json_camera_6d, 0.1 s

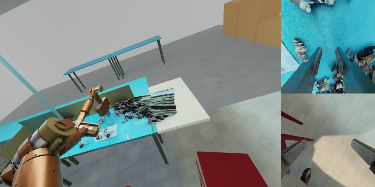R 807 613 349, 55 43 72, 74 16 -66, 84. L -289 196 1114, 33 78 54, 11 -60 79, 23. Base. Head 43 41. Camera 698, -33 -78 -54
{"right": {"position": [0.807, 0.613, 0.349], "rotation": [0.400, -0.887, 0.230, 0.737, 0.161, -0.657], "gripper": 0.084}, "left": {"position": [-0.289, 0.196, 1.114], "rotation": [-0.937, 0.200, 0.285, 0.113, -0.599, 0.793], "gripper": 0.023}, "base": [0.000, 0.000, 0.000], "head": [0.751, 0.721]}

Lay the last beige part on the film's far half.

{"right": {"position": [0.807, 0.612, 0.349], "rotation": [0.399, -0.888, 0.230, 0.737, 0.161, -0.656], "gripper": 0.084}, "left": {"position": [-0.289, 0.196, 1.114], "rotation": [-0.937, 0.200, 0.285, 0.113, -0.599, 0.793], "gripper": 0.023}, "base": [0.000, 0.000, 0.000], "head": [0.749, 0.721]}
